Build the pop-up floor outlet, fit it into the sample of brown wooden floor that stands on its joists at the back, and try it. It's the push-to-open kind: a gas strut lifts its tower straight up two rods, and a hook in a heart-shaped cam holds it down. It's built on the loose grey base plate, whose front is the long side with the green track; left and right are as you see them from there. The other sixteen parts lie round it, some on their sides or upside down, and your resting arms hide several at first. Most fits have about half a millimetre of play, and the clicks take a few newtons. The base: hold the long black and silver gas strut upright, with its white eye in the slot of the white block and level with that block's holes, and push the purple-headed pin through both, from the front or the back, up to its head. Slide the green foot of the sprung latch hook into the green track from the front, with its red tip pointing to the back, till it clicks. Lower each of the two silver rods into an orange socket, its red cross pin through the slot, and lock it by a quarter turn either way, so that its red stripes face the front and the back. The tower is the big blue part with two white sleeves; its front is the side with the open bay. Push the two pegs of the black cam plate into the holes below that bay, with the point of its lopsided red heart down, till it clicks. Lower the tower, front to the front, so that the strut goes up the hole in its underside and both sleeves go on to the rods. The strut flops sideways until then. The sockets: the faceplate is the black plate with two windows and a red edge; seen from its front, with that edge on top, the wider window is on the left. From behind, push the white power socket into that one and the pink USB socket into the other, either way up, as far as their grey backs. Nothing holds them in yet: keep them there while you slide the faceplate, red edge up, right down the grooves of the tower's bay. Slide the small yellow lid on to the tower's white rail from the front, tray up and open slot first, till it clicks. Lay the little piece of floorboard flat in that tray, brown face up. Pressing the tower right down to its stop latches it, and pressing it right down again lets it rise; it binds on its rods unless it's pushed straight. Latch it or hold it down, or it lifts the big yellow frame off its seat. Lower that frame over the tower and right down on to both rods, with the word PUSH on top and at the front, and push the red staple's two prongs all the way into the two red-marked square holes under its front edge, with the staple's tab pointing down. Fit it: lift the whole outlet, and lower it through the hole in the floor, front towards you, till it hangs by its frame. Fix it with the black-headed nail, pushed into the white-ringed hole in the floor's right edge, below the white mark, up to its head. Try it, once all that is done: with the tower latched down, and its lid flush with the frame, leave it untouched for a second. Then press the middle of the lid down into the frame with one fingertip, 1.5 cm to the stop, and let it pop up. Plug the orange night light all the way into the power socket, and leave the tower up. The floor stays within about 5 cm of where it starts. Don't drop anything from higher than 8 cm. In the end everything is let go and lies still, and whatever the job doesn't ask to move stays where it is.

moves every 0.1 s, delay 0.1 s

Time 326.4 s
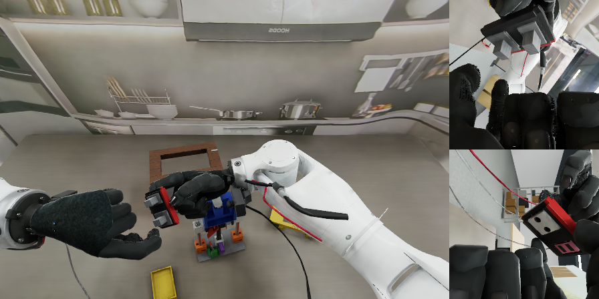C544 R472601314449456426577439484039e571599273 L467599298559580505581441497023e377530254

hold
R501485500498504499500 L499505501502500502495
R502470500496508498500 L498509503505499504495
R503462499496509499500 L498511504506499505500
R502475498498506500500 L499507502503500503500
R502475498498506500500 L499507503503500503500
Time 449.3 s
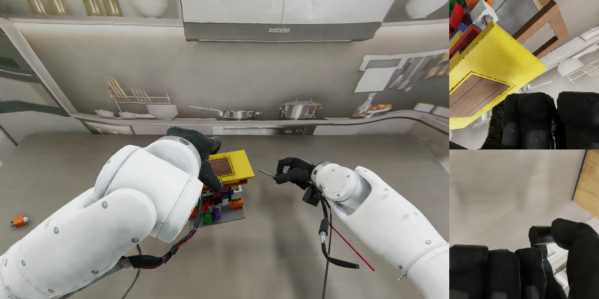C544 R537649374409542506472452417014e586599263 L486599339532594511481495598071e414601272

R483477503497501511490 L484488523
R487482503500501508490 L488492516
R491484503500501506490 L491496512
R490485503499500506490 L491496513499500501490
R489484504500500506490 L490496513e493489506
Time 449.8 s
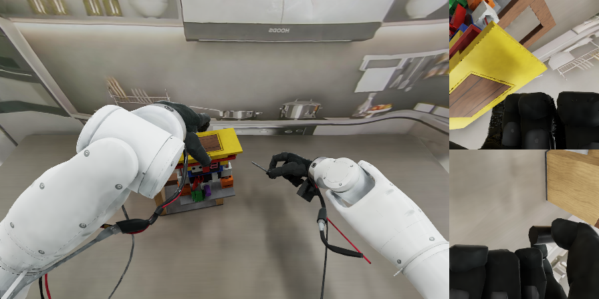C544 R531643373405530504479442421014e585600263 L481594348531594511480495598071e413597275

R490483504500501506490 L490495513e491488506
R490483503499501506490 L490494514
R485479502498501510490 L487493520
R481474501497501513490 L482491528
R484478502498501511490 L482492524
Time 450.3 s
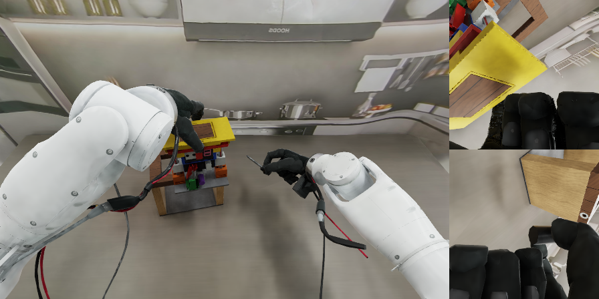C544 R525637372401516504487435426014e583601264 L476591357531594510481495598071e410593278

R484478502497501511490e490507500 L482495525499499500490e492486506
R481475501495502513490 L481497529e493485507
R484477502498502511490 L481496525
R491483502500501507490 L488501514
R493487502500501505490 L494505508
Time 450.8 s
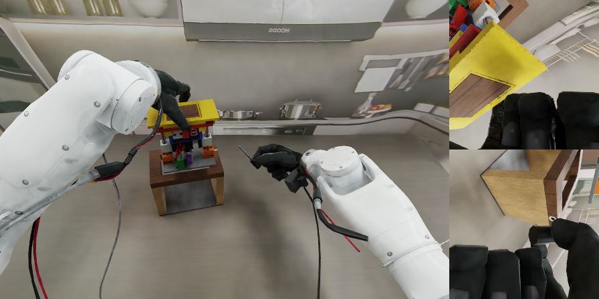C544 R519631371400499505497428431014e579603264 L469589367531594510481496598071e409589280

R493486503500501505490 L495508507
R492486503500501505490 L495509507
R493487502500501505490 L495510507
R493487502500501505490 L495510507
R493487502500501505490 L495509507498500501490
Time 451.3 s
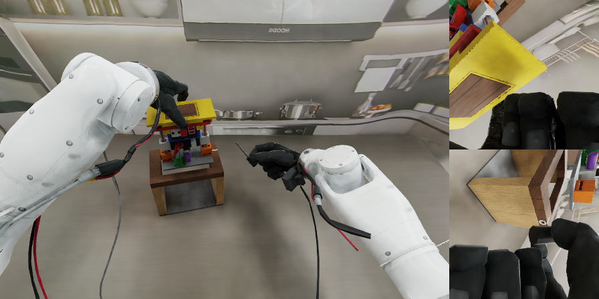C544 R516628371400492506502425434014e578604264 L467592371531594511480495598071e409589280

R493486502500501505490 L496509507e498497501
R491485502499501505490 L497507507
R491484502499501506490 L497506506
R491485502500500506490 L496506505
R494487502500501505490 L497505504
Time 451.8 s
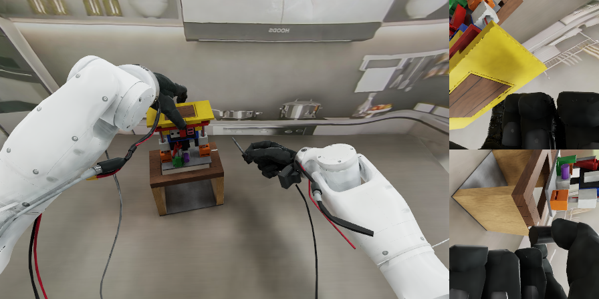C544 R512624370402484506509423437014e577605264 L466595374530595510480496598071e409589280

R494488503500501504490 L498505504
R494487503500501504490 L499505504
R494487502500501505490 L499505504
R495488503500501504490 L499504503
R497491503 L499502501
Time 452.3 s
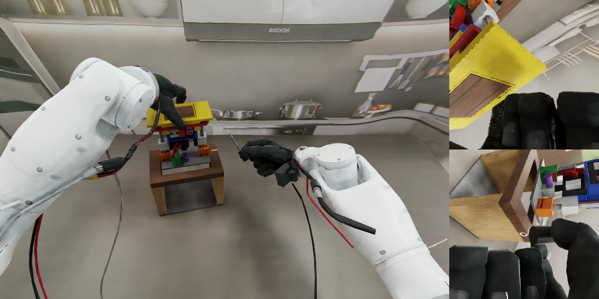C544 R510622370403478508513422439014e575605264 L465597376530595510480496598071e409589281

R499491503
R499492503
R499492503
R500492504
R500492504
R499494503
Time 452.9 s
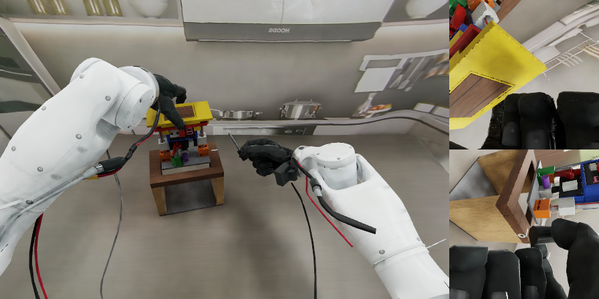C544 R510620370403477508513422439013e575605264 L465597376530595509480497598071e409589281

R499497501
R500498501
hold
hold
hold
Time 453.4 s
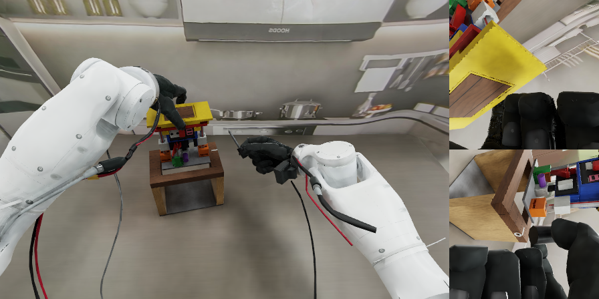C544 R510619371403477508514422438013e575605264 L465597376530595509480497598071e409589281

hold
L499504500
L498507499499499500490
L499506499
L499507500
L499508500
L500507499
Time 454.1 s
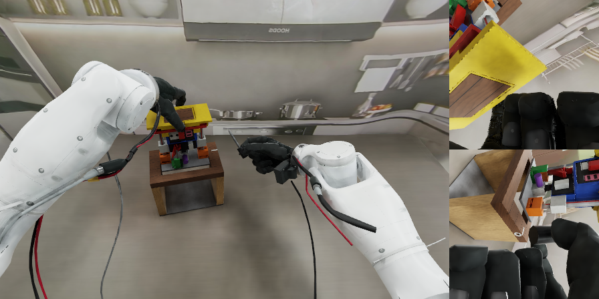C544 R510619371403477508514422438013e575605264 L465599376530595509480498598071e409589280

L500507499
L500507500
L500506500
L499504500
L499502500
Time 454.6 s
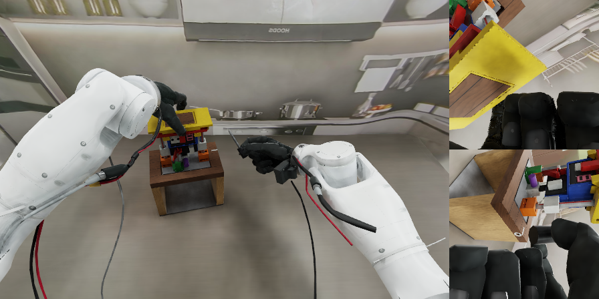C544 R510619371403477508514422438013e575605264 L465601376530595508480498598071e409590279

hold
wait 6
L500506500
L500512500
L500510499
L500510499
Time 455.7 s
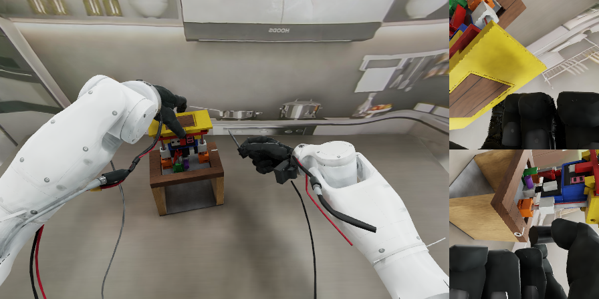C544 R510619371403477508514422438013e575605264 L465605376530595509480498598071e409591278

L500509500
L500511499
L499507499
L499507500
L499508500
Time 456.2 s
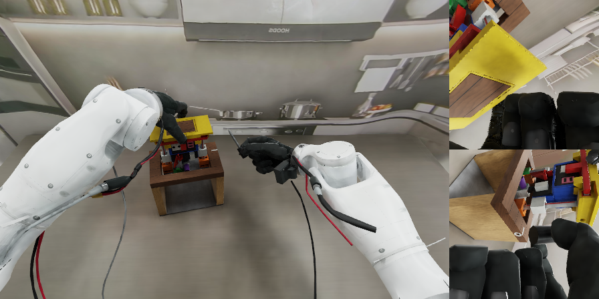C544 R510619371403477508514422438013e575605264 L465608376530595509480497598071e409593277

L500509500
L500509500
L500506500
L500503499
hold
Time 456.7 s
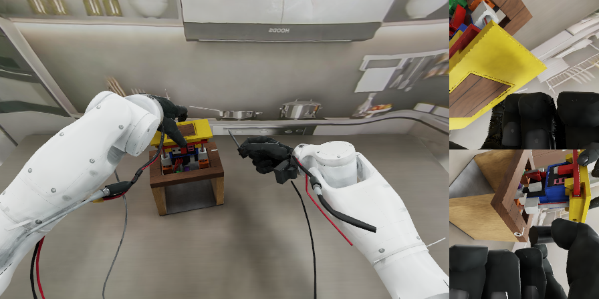C544 R510619371403477508514422438013e575605264 L465611376530595509480498598071e409594276

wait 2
L500507501500501500490
L500515501
L499520500
L499521499
L500518499
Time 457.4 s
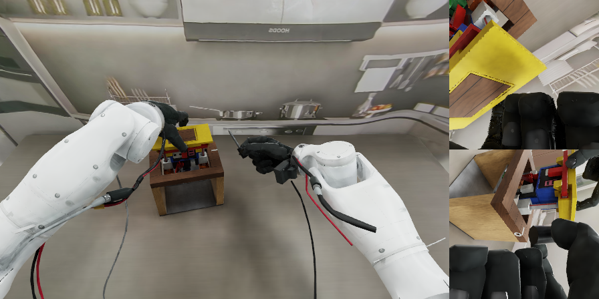C544 R510619371403477508514422438013e575605264 L465618376530595509480497598071e409595275

L500516499
L500513499
L501508500
L501507500
L502507500
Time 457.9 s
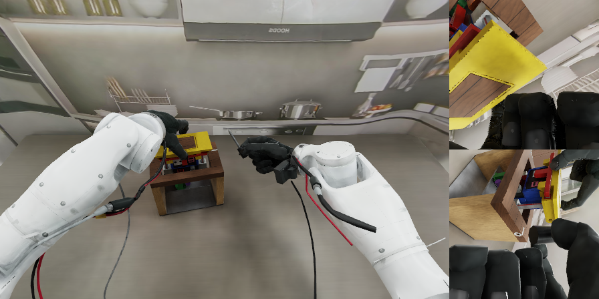C544 R510619371403477508514422438013e575605264 L464622376530595509480497598071e409597273

L502508499
L502509499
L501508500
L501505500
L502502500
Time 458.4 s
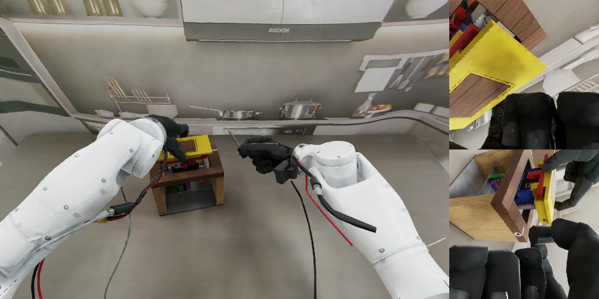C544 R510619371403477508514422438013e575605264 L464625376530595509480497598071e409598273

L502501500
hold
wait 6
L501504501501501500490
L501507502502501500490
L500511500
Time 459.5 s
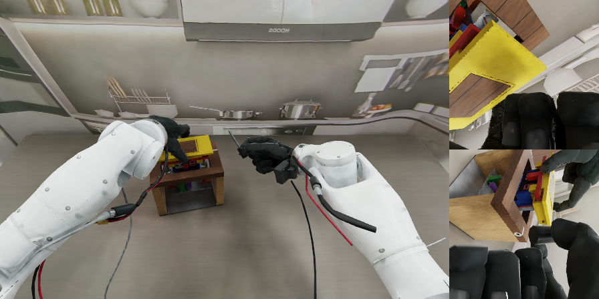C544 R510619371403477508514422438013e575605264 L465627377530595510481496598071e409598272

L500511499
L500511499
L500510500
L499510500
L500508500
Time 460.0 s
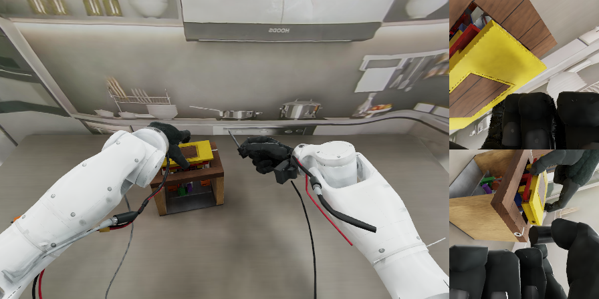C544 R510619371403477508514422438013e575605264 L465632377530595510481496598071e410600271

L500506500
L500506500
L500507500
L499507499
L499505499
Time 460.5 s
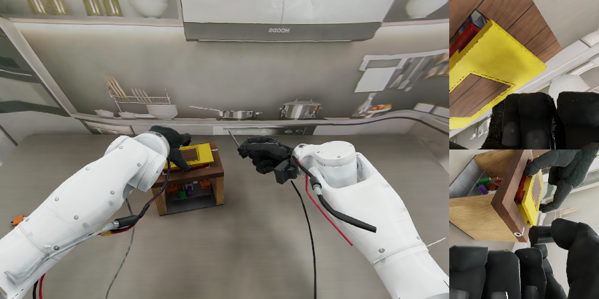C544 R510619371403477508514422438013e575605264 L465634377531595511481495598071e410600271

L499505499
L499504499
hold
hold
hold
L500500499500500500517
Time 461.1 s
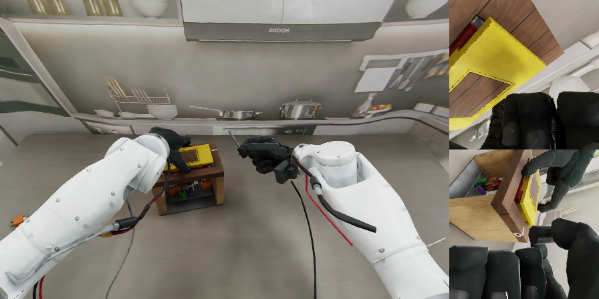C544 R510619371403477508514422438013e575605264 L465635377530595510481496598071e410601270

L500499499500500500517
L500498499500500500511
L498499500
L498500500
L498501499
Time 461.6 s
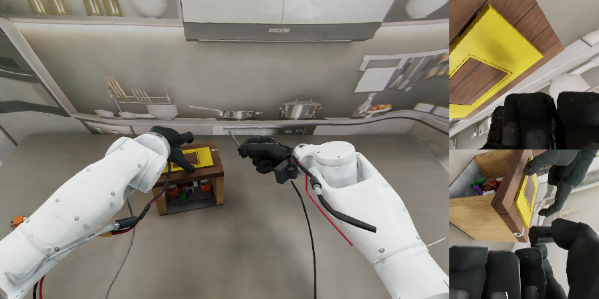C544 R510619371403477508514422438013e575605264 L466634377531595511482495598085e410601270

L498502499
L498502499
L497502499
L498502499
L498501500
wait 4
L500492500
L500483500
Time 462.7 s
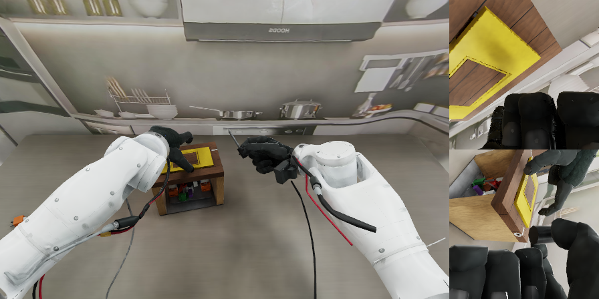C544 R510619371403477508514422438013e575605264 L465634377530595510481496598085e410600271

L501475501
L501474501
L501484501
L501493502
hold
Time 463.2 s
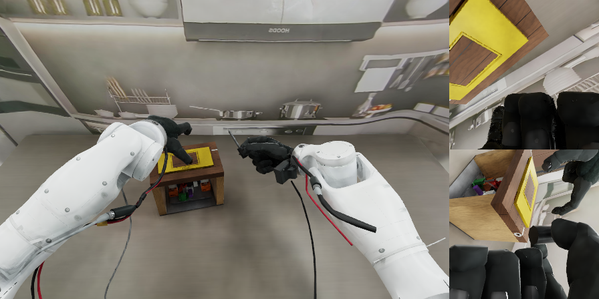C544 R510619371403477508514422438013e575605264 L465626377530595510481495598085e409598272

hold
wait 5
R500499497502499498490 L503499500499500498460
R500497494504498497490 L505498501497501495460
R501497493505498496490 L505496502497501494461
R501499493504498495490 L504495503498501494476
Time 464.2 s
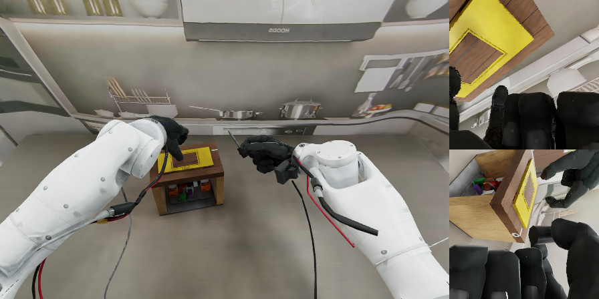C544 R510618369402480505512425435013e576605263 L466625377535593507482500598028e409598273

R500498493504498495490 L504496503498501494492
R500498493505498496490 L504497503498501494500
R501497491508497493490 L508494504496502489500
R503497489511496489490 L512492505493502484500
R503499493513494488490 L511491507493501483500
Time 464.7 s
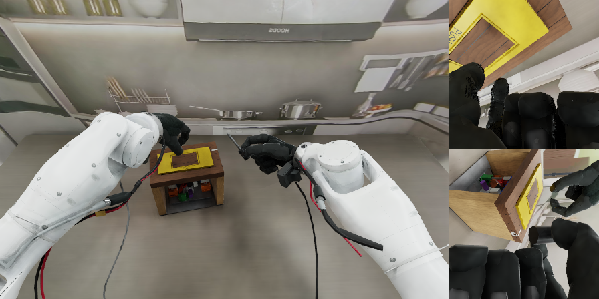C544 R510616366400492499507433426013e580604261 L470623378552585498487510599018e412598274

R503503498513494487490 L512491507494501482500
R504506504513495487490 L512492507494500482500
R505506507514495488490 L512493507494499482500
R505510510513495488490 L513492506494499481500
R506512513512495488490 L512493505494499481500
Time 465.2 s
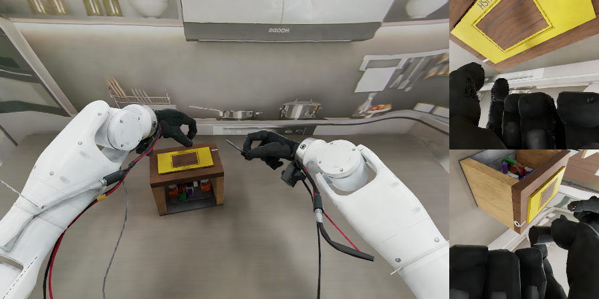C544 R512619368402516489502453412013e583601263 L477619381577563489494525597018e417599276

R506512515512495488490 L512494506494498481500
R505513517513495488490 L512495505494497482500
R505514518513495488490 L513496504494497482500
R505515519512495488490 L513496504494496481500
R504515520512495488490e485495515 L513496504494495481500
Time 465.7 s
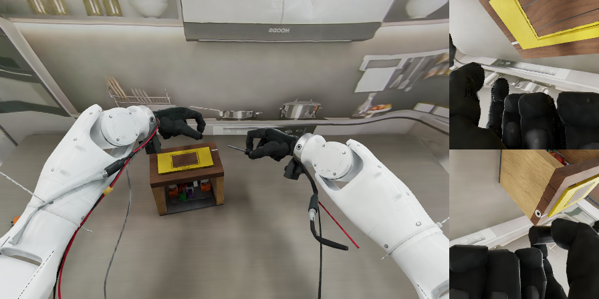C544 R515625377409540487503476403013e580597269 L483614384594532488500535594018e423601277

R504515521512495488490e483494516 L513496504494495482500
R503510517509497492490 L509498503495497487500
R503507512505498495490 L506500501497498492500
R501506508504498496490 L504499501498497494500
R501506508504499496490 L505499501497497494500
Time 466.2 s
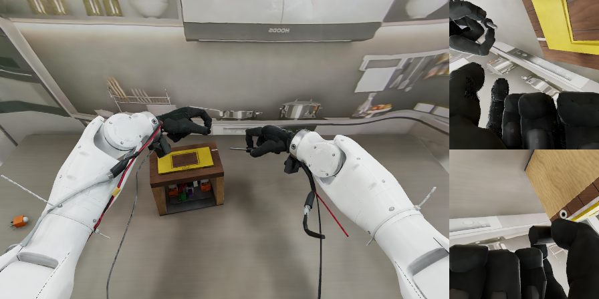C544 R517630384417555489507490401013e574594276 L487613385599511493502542591018e428603276

R501506508504498496490 L505499501498498494500
R501506508504498496490 L505499501498498494500
R501509514507498494490 L507499501497497491500
R500512517508497492490 L508498502496496489500
R500511515506497493490 L508499501496496490500
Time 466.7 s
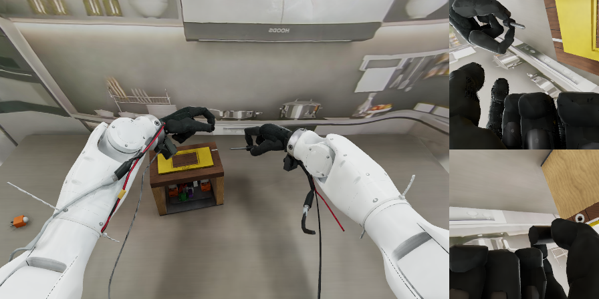C544 R516634390423563492511501401013e569591280 L490611387600496498504545589018e432605275

R502507511504499495490 L505500501497497493500
R499506506502500497490 L505500501497498494500
R494506501 L504499501498497494500
R492505500 L504500500498497494500
R494504500501499499490 L504500500498498495500
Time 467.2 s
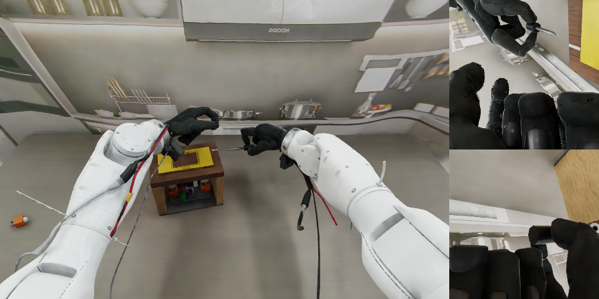C544 R515637393426567494512504401013e562587285 L492610387599485503505548588018e435607273

R494504500 L504499501498498495500
R494504500 L504499501498498495500
R494504500501500499490 L504501500498498495500
R497502500 L502501500498499497500
L501502499
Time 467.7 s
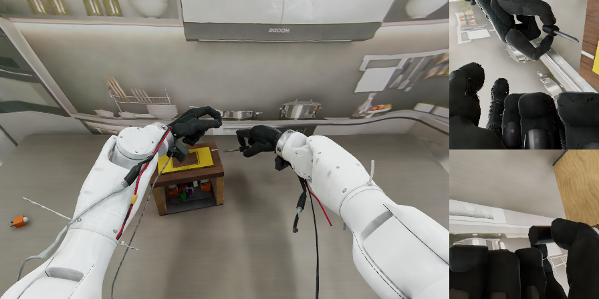C544 R512638393427568495513506401013e559587285 L494609388597477507506550586018e438608273

hold
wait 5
R498500500501501499490
R496500500503501499490
R494500499504500499490
R494500499503501499490
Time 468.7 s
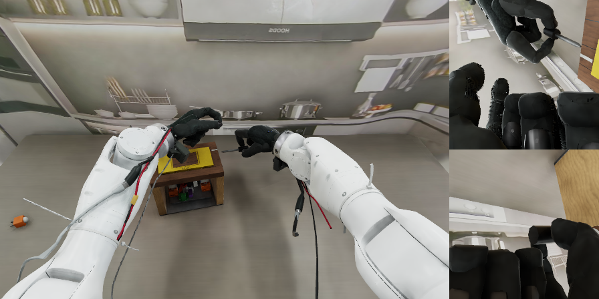C544 R511639393428569499512510401013e560589284 L494609388597477507506550586018e438608272

R494499499
R494500498
R497500499
hold
hold
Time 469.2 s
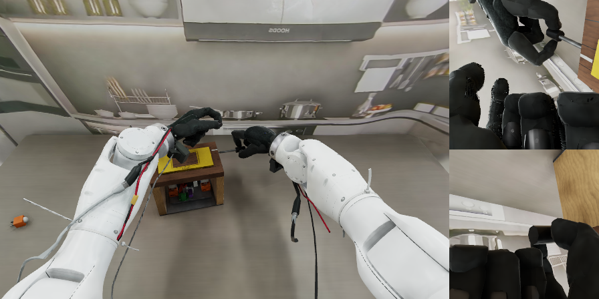C544 R509639393428570499511511401013e561590283 L494609388597477507506550586018e438608272

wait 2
R498500500500499501490
R496500499499498501490
R494499499
R494498499
R492498499
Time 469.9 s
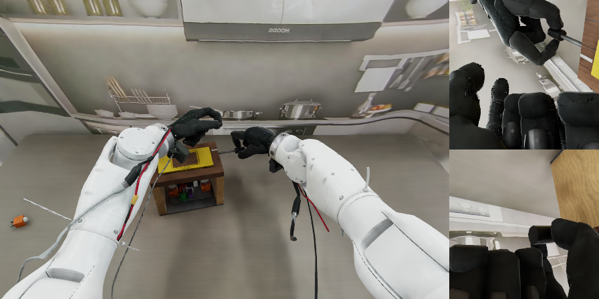C544 R508639392428570498512509401013e560590284 L494609388597477507506550586018e438608272

R491498498
R489498498
R488498497
R489498497
R490498497
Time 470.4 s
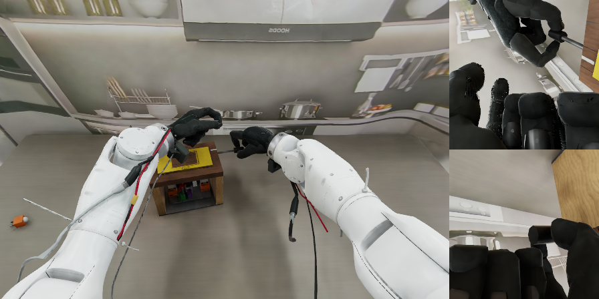C544 R507639392428570498512510401013e560590284 L494609388597477507506550586018e438608272

R491499497
R491499497
R491499497
R491498497
R493498498
R496499499
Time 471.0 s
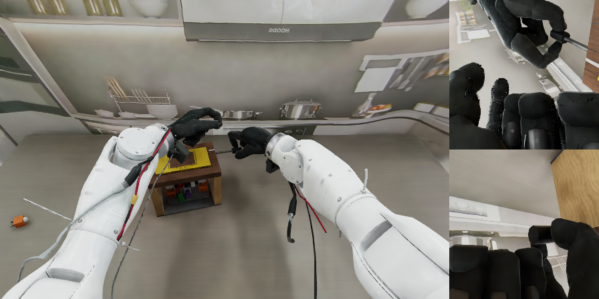C544 R506639392428569498513510401013e560590283 L494609388597477507506550586018e438608272

hold
hold
hold
R502500501500499500490
R503500502499498500490
R503500504499496501490
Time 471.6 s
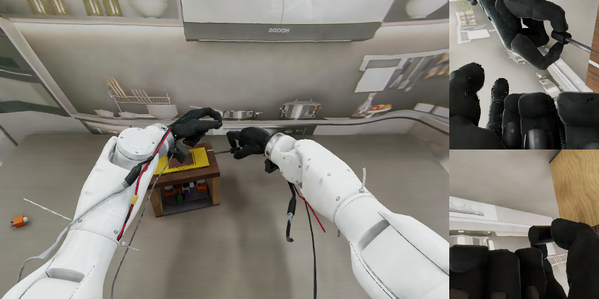C544 R505639392427569496515509402013e557589285 L494609388597477507506550586018e438608272

R502499505500496501490
R502499504
R503499503e488491505
R504499502e495495502
R504500502e496496502
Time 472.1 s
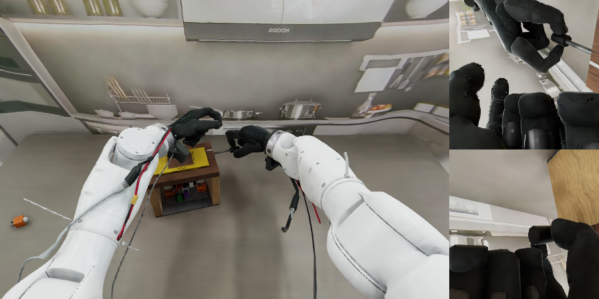C544 R505638392427568492519509402013e549583288 L494609388597477507506550586018e438608272

R504500502e496496502
R504500501
R503500501
R504501501e497497501
R504502501e495496502
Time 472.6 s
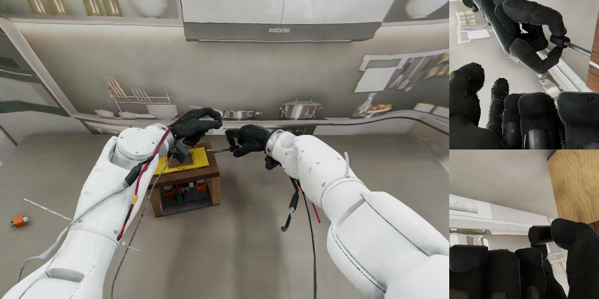C544 R505638392427568493519509402013e549583289 L494609388597477507506550586018e438608272

R502500501e494495502
Re495496502
Re495496502
Re495496502
Re495496502
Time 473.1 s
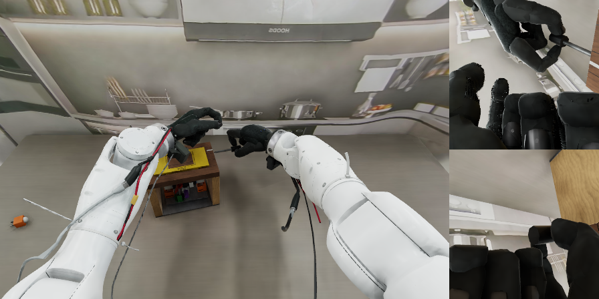C544 R505638393427568493518510402013e549583289 L494609388597477507506550586018e438608272

Re496497502
Re496496502
Re496496502
Re496496502
Re496496502
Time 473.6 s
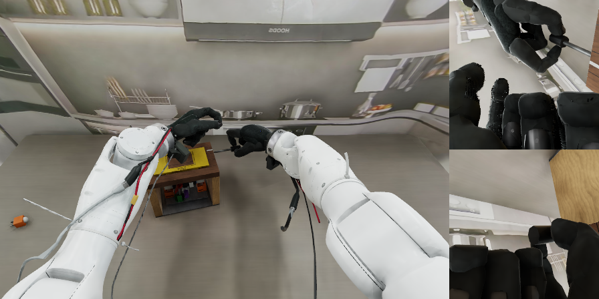C544 R505638393427568493518510402013e549583289 L494609388597477507506550586018e438608272

Re496496502
Re496496502
Re496496502
Re497496502
Re497496502
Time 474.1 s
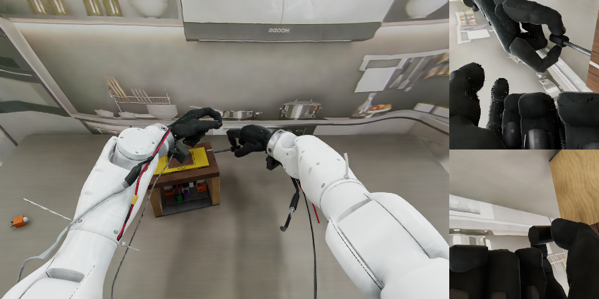C544 R505638393427568493518510402013e549583288 L494609388597477507506550586018e438608272

Re497496502
Re497496502
Re497496502
Re497496502
Re497496502
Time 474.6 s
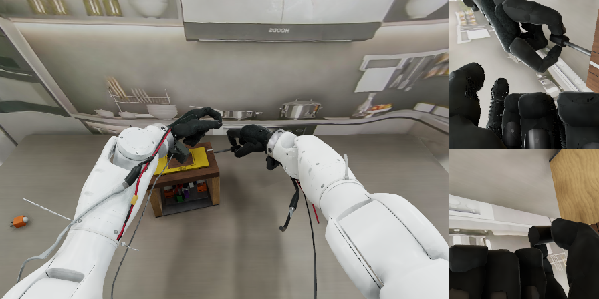C544 R505638393427568493518509402013e549583288 L494609388597477507506550586018e438608272

Re497496502
Re497496502
Re497496502
Re498496502
Re498496502
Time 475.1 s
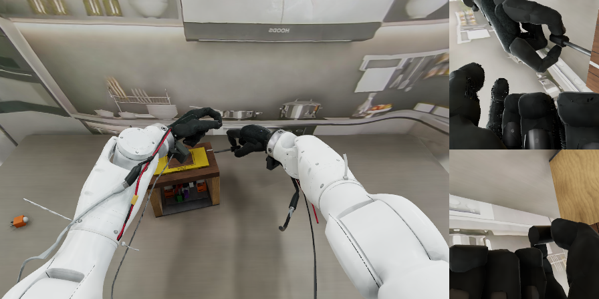C544 R505638393427568493518510402013e549583288 L494609388597477507506550586018e438608272

Re498496502
Re498496502
Re498496502
Re498496502
Re498496502
